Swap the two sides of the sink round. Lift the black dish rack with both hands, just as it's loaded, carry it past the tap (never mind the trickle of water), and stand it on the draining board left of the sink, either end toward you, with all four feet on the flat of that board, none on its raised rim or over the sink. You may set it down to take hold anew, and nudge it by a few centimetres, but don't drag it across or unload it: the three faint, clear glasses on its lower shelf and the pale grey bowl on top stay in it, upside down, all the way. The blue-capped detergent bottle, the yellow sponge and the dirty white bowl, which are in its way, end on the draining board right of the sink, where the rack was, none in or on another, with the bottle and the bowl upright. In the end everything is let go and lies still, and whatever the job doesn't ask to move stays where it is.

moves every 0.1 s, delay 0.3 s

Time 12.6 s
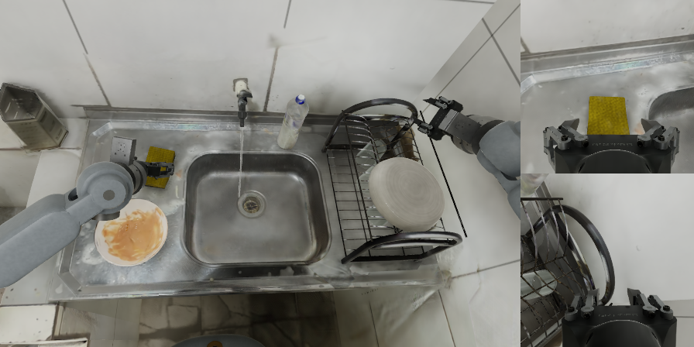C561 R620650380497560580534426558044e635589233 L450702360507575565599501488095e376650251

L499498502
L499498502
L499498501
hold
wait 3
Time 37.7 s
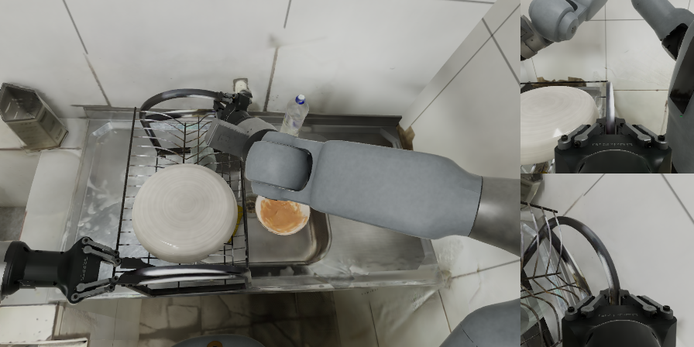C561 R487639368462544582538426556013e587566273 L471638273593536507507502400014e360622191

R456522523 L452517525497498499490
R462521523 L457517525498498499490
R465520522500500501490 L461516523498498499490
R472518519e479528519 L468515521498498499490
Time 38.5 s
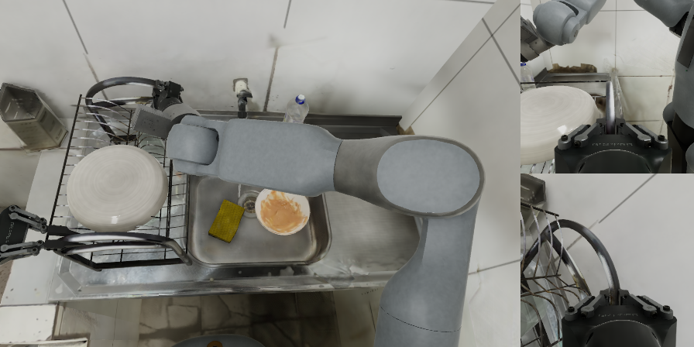C561 R454650384459540582538426555013e559579291 L438650289593536507507502400014e359620195

R495509506 L490506508498498499490
R499507504e502510505 L494504505
R501506501e505508504 L497503503
R503506500 L498502501
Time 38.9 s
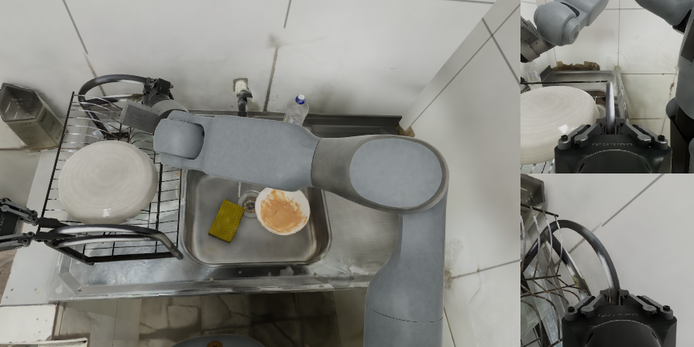C561 R449652387459540582539426556013e555584293 L433652292593536507507502400013e359620198

R503506500 L498502501
R503505500 L498502502
R503505500 L499502502
R503503501 L499501502
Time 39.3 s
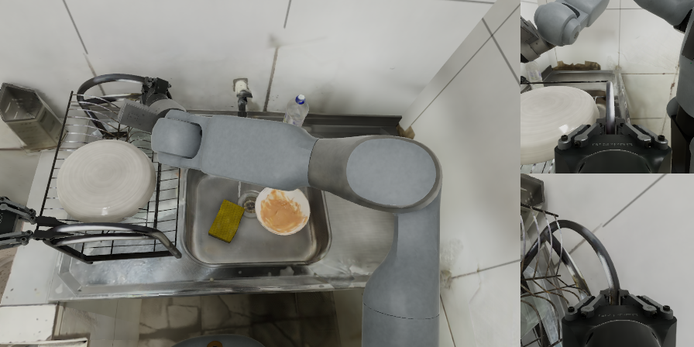C561 R448653387459540582539426556013e555586294 L432653292593536507507502400013e359620199

R502502500
R502502500
R501502500
hold
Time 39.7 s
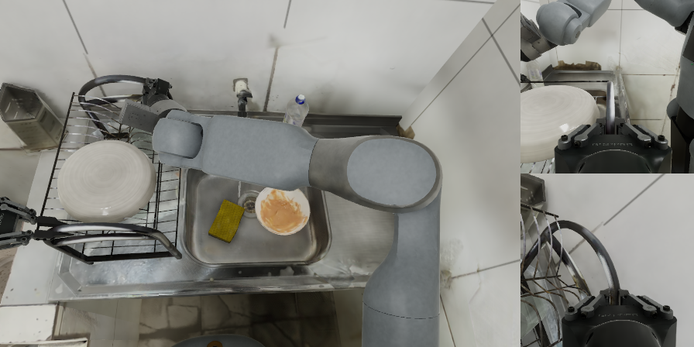C561 R449653387459541581538427556013e555586294 L432653292593536508508500400014e359620199

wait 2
R497501501 L497501501
R494502501 L494502501
R490504502 L491505501
R488507502 L489507502
R497508501e501511505 L498508500
R506509499e510510504 L507509498
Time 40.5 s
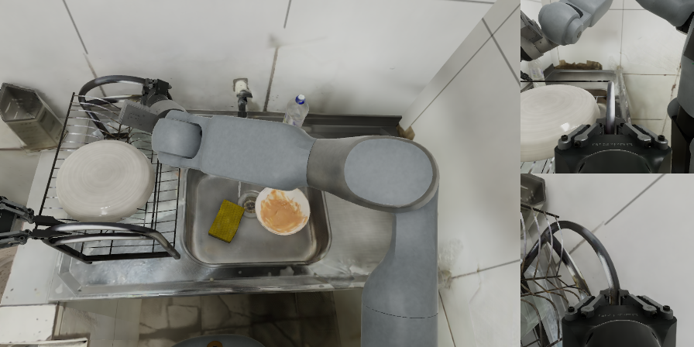C561 R447655388459541581538427556013e554587295 L430654293593536508509500400014e359620199

R510510497 L511508496
R509510495 L509507495
R507509495 L507505495
R504508496 L505505495
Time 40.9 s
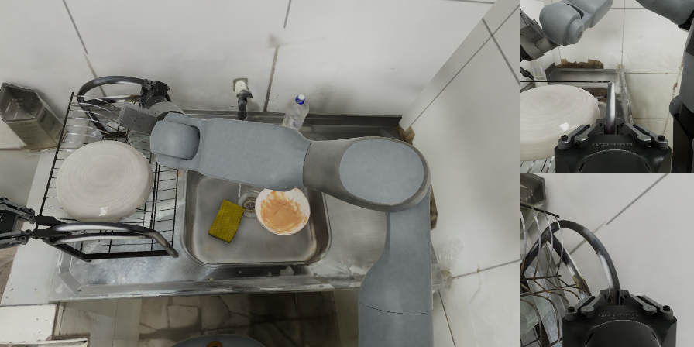C561 R448656388458539582539426555014e555590296 L431657294593535509509500400014e359620199

R501507497 L502505496
R500507497 L501506496
R499506497499499499531 L501505496499501501534
R499506497499499499531 L501504496499501501534
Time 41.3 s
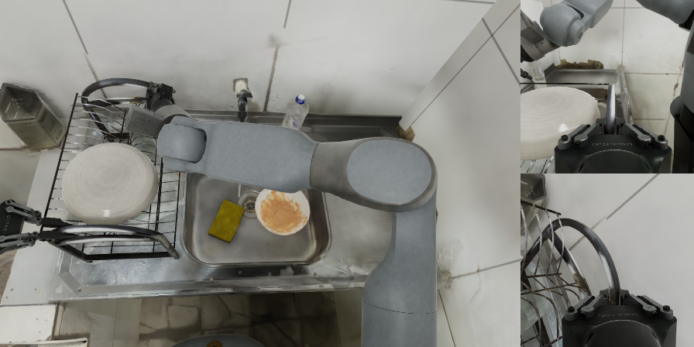C561 R450657388459540582539426555014e557590296 L433657293593535509510501400014e359620199

R499506496498499499525e503505502 L501504496499501501529
R499509494498499499508e502506502 L500504497499501501511
R499509495 L500504497
R498507496 L501504497
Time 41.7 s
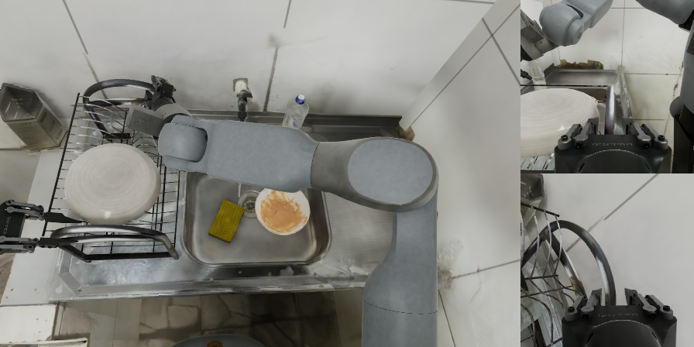C561 R450656388458539582538426555042e557590296 L433657293593535509510500400045e359620199

R499504497 L501504497
R499502498 L501503498
L500502499
L500502499
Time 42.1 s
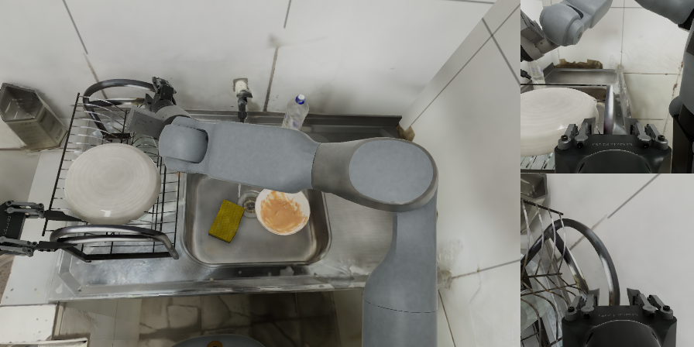C561 R450658387458540582538426556043e558591296 L433657293593535509509500400047e359620199

hold
hold
hold
hold
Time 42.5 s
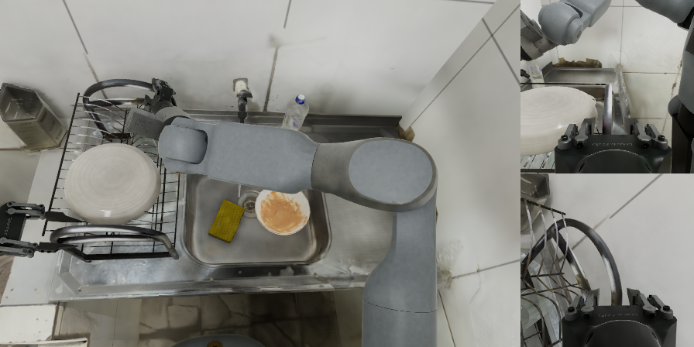C561 R450658387458540581538426556043e558591296 L433658293593536508509500400047e359620199

R503497495 L497493500
R506493489 L494486500
R518484477498502502505 L485468502501494500500
R528478467496503503505 L478455501501488500500
R542483468493506506515 L476457501502479500500
R552491473489509510512 L479467501501474500500
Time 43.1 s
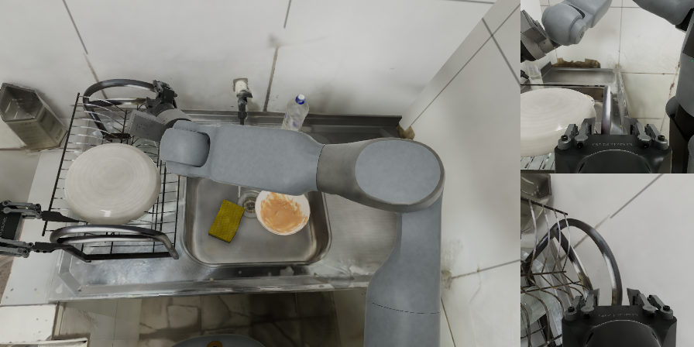C561 R454656382459541581539428557044e564590295 L430653292593536510511499401047e360620194

R558503485486512512522e549494483 L485480498500477500500e519484444
R556509495486513512516e542495483 L492488498501481500500e519483455
R557513502487514512522 L496496498500487501500
R559514505488516513514 L499497497500493500500
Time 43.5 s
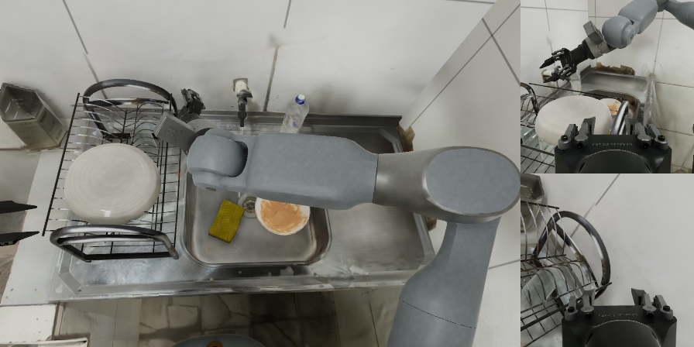C561 R473653372464549579556443561062e581587290 L420638294584535541543500410047e364617177

R559516503489517513516 L501498499500497500500
R558515501491518512510
R558514500493519512510
R558513499495520512506
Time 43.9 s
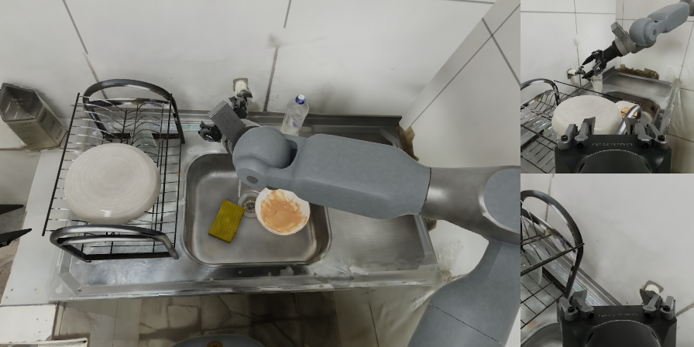C561 R497659373471557577577466554085e598590284 L419638293578536551555500416047e369614167

R558512497496521511500
R557512496497522511500
R554513499498521510500
R553516502499521509500
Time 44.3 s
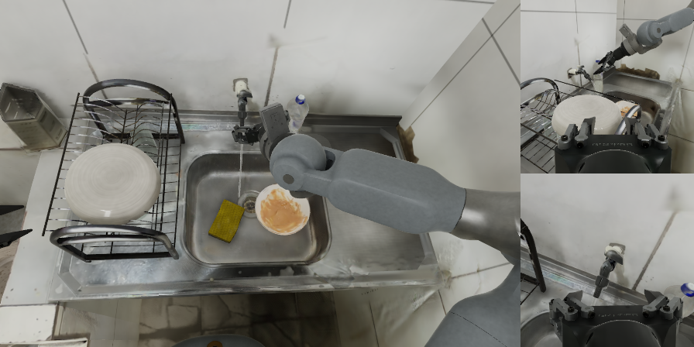C561 R521664373485560579594484530095e611596277 L419638293578536551555500416047e369614166

R543519509499517507500e513524494
R532522514498512505500e508523499
R519516515499507503500
R510510513500503501500
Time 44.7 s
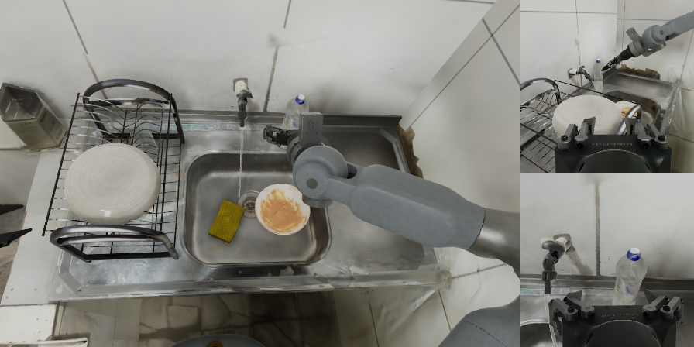C561 R541670374500560580600497503095e618602272 L419637293578536551555500416047e369614166

R502505507
R501503502
R500500500
R500500500
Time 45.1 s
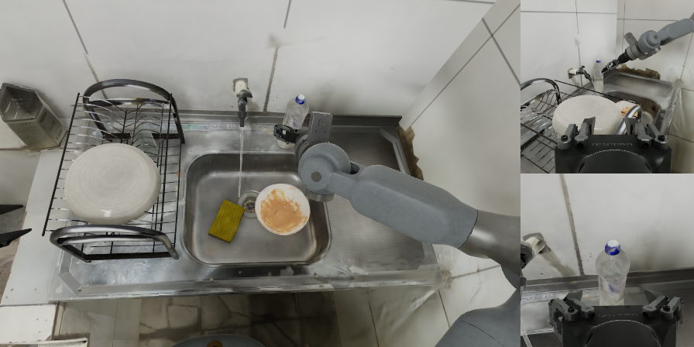C561 R546675379503560580600500497095e619607273 L419637293578536551555500416047e369614166

hold
R500505507
R500510513
R502519523
R503524530
R504523528
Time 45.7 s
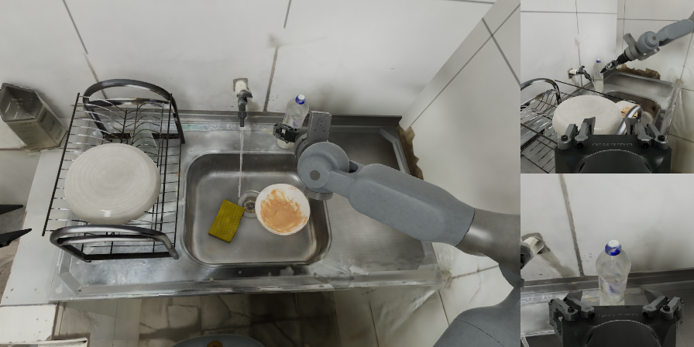C561 R546677381502560580600500497095e617608275 L419637293578536551555500416047e369614166

R504519524
R502512516e494512507
R502508510e497510504
R500504505500501501460
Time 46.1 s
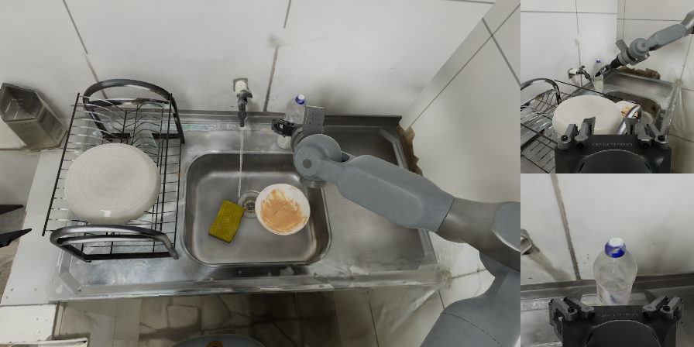C561 R546685392502560580600500497095e613611279 L419637293578536551555500416047e369614166

R500501503500500501460
R500501502500500500460
R501501502500500500460
R501500501500500500460
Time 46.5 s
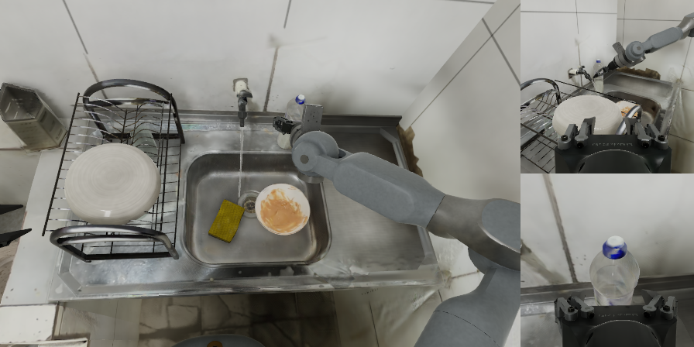C561 R547687394502560580600500497066e612613281 L419637293578536551555500416047e369614166

R501499501500500500460
R501495500500500500460
R501490500
R501478501
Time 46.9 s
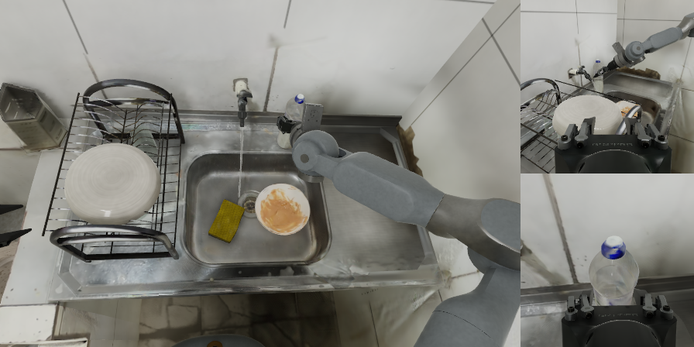C561 R547687395502560580600500497061e612613281 L419637293578536551555500416047e369614166

R500467502
R499469503
R500478502
R500489501
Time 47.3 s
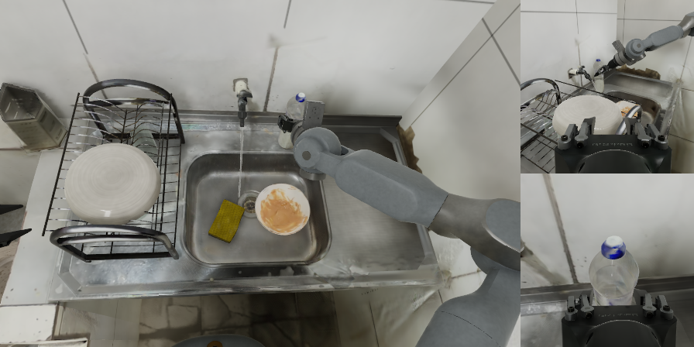C561 R547682394502561579600500497061e612612280 L419637293578536551555500416047e369614166

R501492502
R500495502
R500495502
R500495502
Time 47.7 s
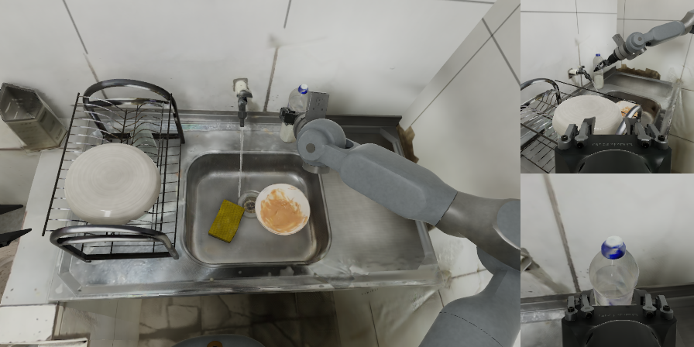C561 R547678394502561579600500497061e613610279 L419637293578536551555500416047e369614166

R500495502
R501496501
R501498501
hold
hold
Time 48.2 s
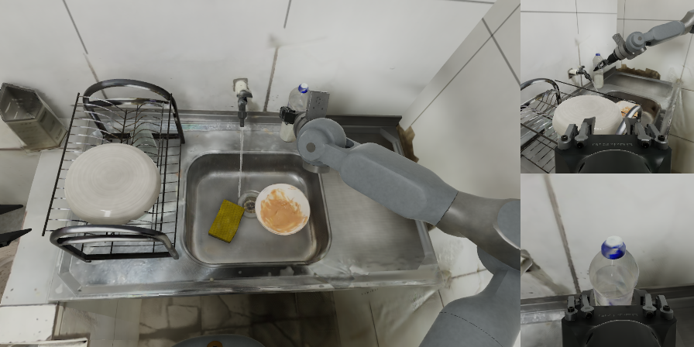C561 R547677395502560580600500497061e613609279 L419637293578536551555500416047e369614166

hold
R505498500500501500490
R511496499500502500490
R525497497500505500490
R535500495500507500490
R548502494500509500490
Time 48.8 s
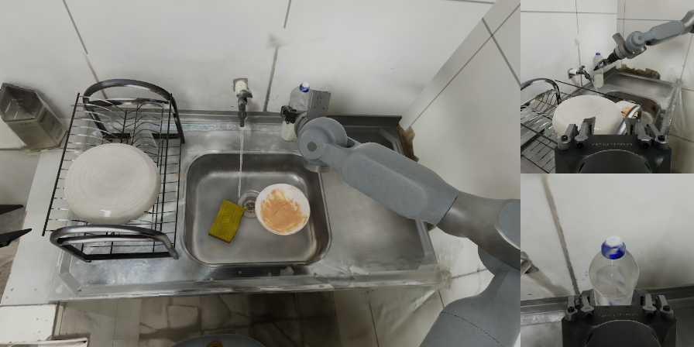C561 R549676395504560580600500495061e614609278 L419637293578536551555500416047e369614166

R556503492500510500490
R559501490500511500490e522512477
R557500488500511500490e521514477
R548505487499510500490
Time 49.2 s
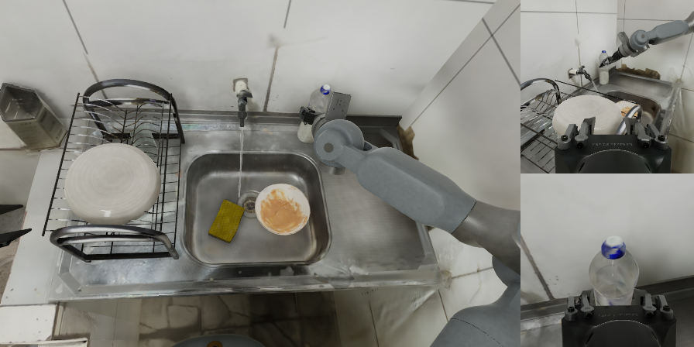C561 R567675393513560579599501483061e620610272 L419637293578536551555500416047e369614166

R542509488499508500490
R529517491500506500490
R521526493500504500490
R509529494
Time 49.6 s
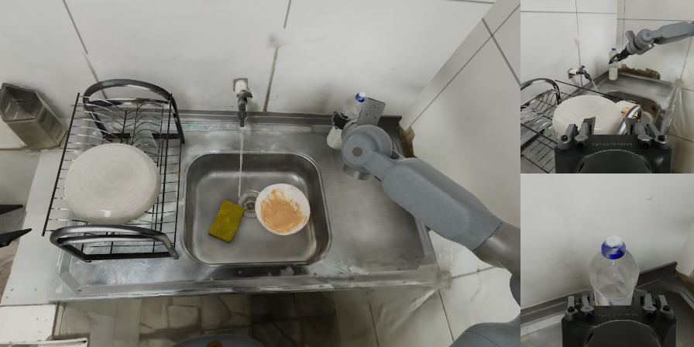C561 R588676389525560576595500469061e627614265 L419637293578536551555500416047e369614166

R506525496
R502517498
R502512498e500509501
R500507499e500508501
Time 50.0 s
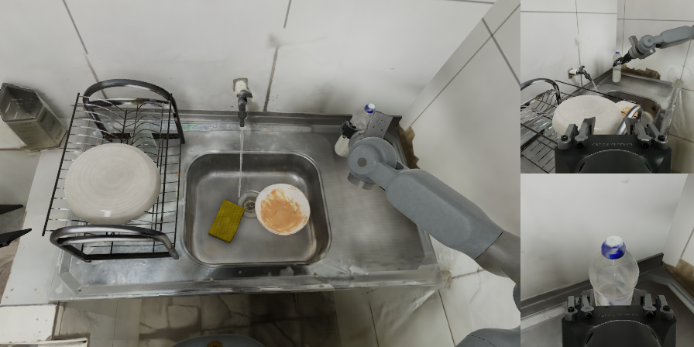C561 R594684387527560576594501466061e628616262 L419637293578536551555500416047e369614166

R500506499
R500503500499501500536
R500501500499501500536
R498501500500500500531
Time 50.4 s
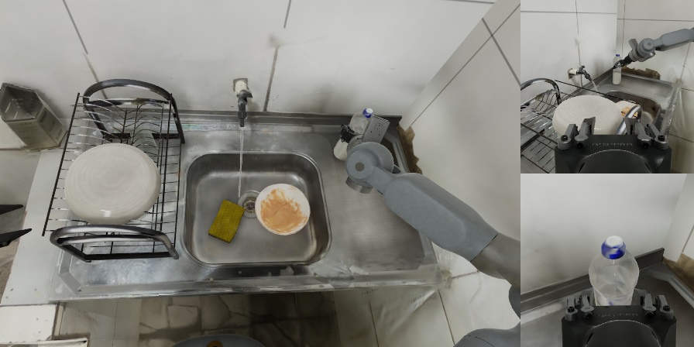C561 R594687387527560575594501466061e628618262 L419637293578536551555500416047e369614166

R498503499499499500513
R498504498
R499504498
R499503499
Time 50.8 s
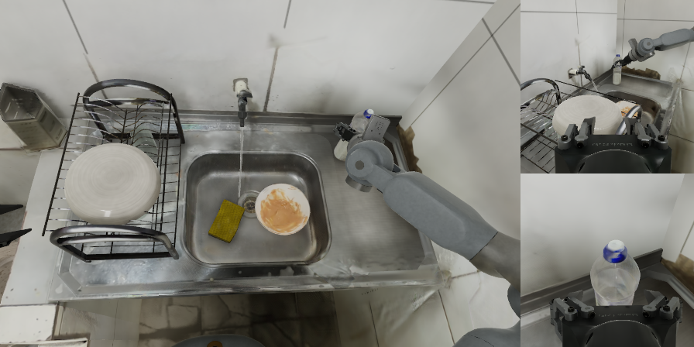C561 R594686387528560575594501465096e628618263 L419637293578536551555500416047e369614166

R499502499
R500502499
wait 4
R498496494
R496491488
R486480475500500499500
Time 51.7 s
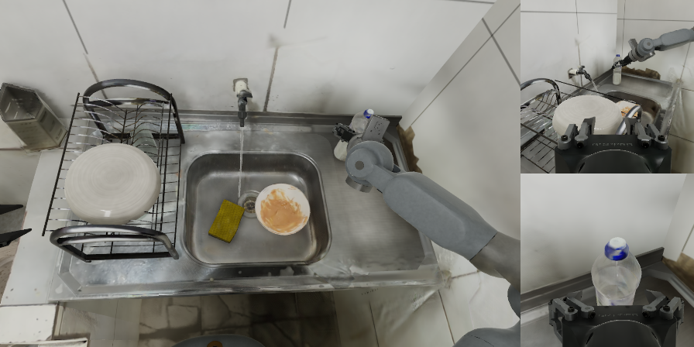C561 R594687387527561575594500465096e629618262 L419637293578536551555500416047e369614166

R478472465499499499500
R461478458496497498486
R454486456494496496486
R444506465490493494473
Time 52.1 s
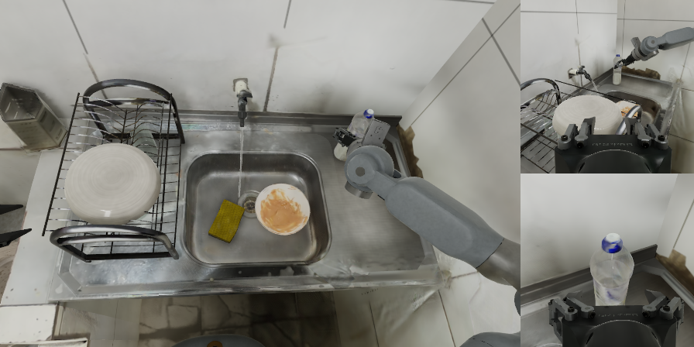C561 R590682377529562573594498465096e629617261 L419637293578536551555500416047e369614166

R442521474488493492480
R442530479487493492474
R443535479487493492483
R446532478487493493482
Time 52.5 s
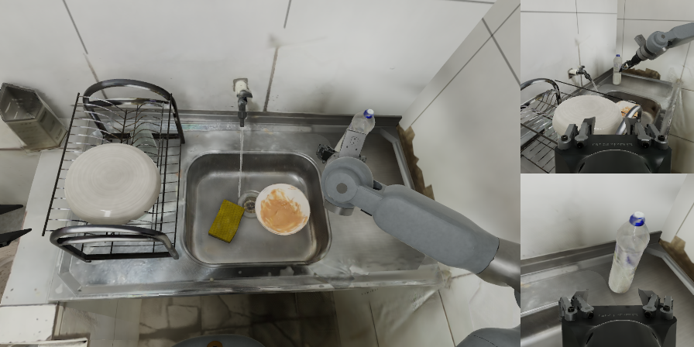C561 R571683361531569566595486471068e624615267 L419637293578536551555500416047e369614166

R445531474487492494490
R445526472489491495492e455492532
R444524469489491496500e453489529
R448521470490491496500
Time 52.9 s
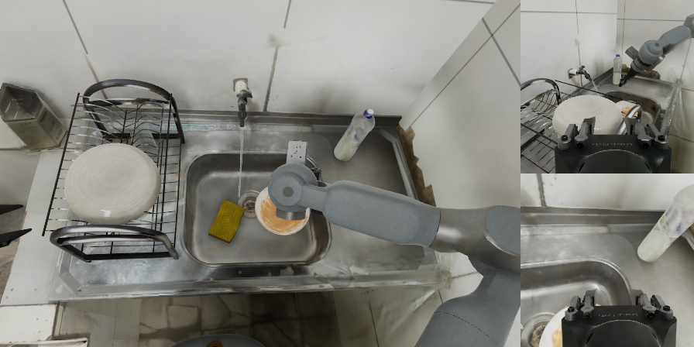C561 R549697351532578554595472485046e608614283 L419637293578536551555500416047e369614166

R450522470490491496500
R461526475491492497500
R471527483494494498500e466497512
R488523492497497499500e477491507
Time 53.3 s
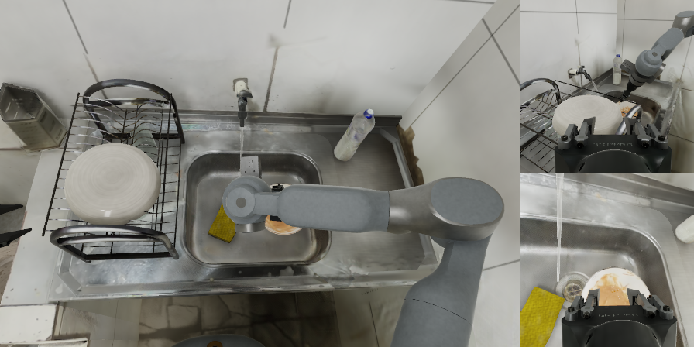C561 R528707338530585544594466502043e591613293 L419637293578536551555500416047e369614166

R498514501
R502505504
R500501502e496496501
R499499501
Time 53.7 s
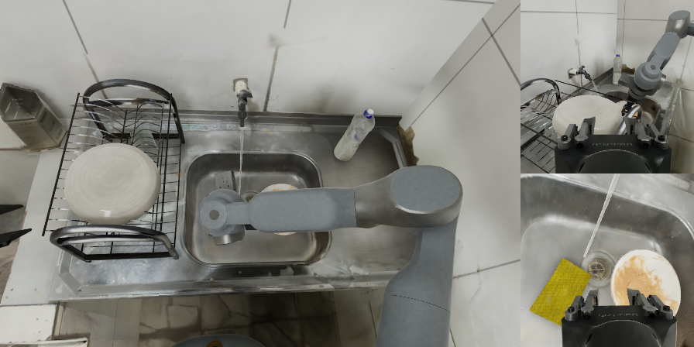C561 R521716333528586541593465510043e581613297 L419637293578536551555500416047e369614166

R499498502
R499499502
R499499501
hold
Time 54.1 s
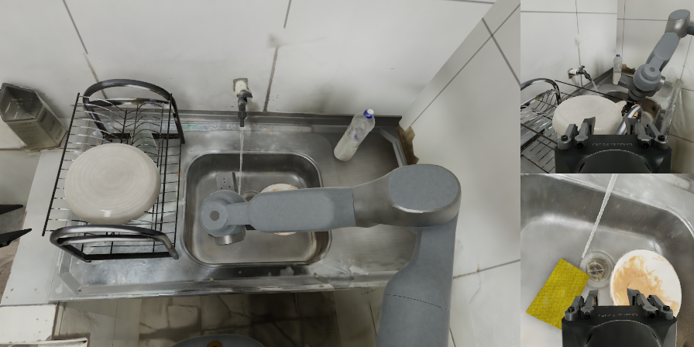C561 R521717333529586541593465510043e581612297 L419637293578536551555500416047e369614166

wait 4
R502505502
R504510503499500500500
R508521504
R511528506e498507501
R512527504e497506501
R510520504
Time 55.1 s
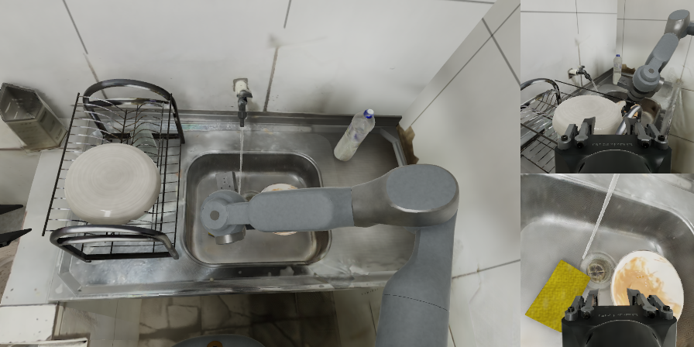C561 R521720335528586542593465510043e580613298 L419637293578536551555500416047e369614166

R505514502
R504510501
R502506501500500500460
R502504500500500500460
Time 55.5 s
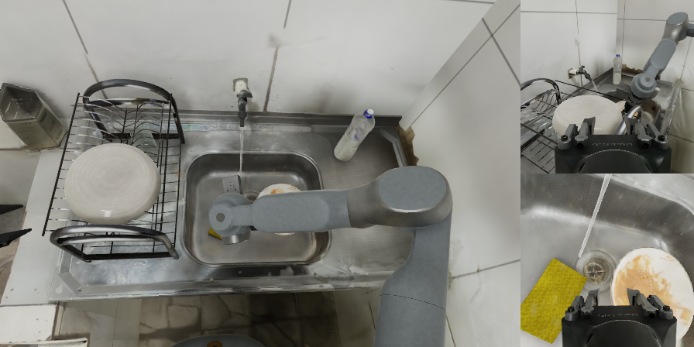C561 R525729337529587541593465510043e580616298 L419637293578536551555500416047e369614166

R501503499500500500470
R501503499499501500489e497497501
R502502499499501500495e497496501
R502501499500500500495
